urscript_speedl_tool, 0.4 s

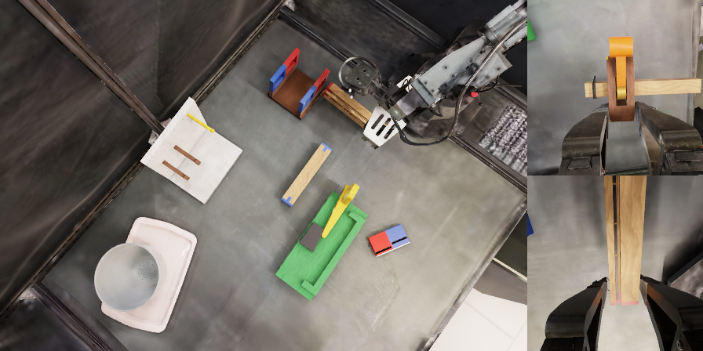R 250 714 241, -4 100 5, 64 -1 77, 28. L 138 640 -267, 3 100 5, 67 1 -74, 24. Camera 766, 0 98 18, 100 0 0

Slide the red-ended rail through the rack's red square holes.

speedl(in_tool([0.021, 0.004, -0.032, 0.01, -0.08, -0.06]), a=5) # right
rq_move(255) # right
speedl(in_tool([0.000, 0.000, 0.000, 0.00, 0.00, 0.00]), a=5) # left
rq_move(255) # left
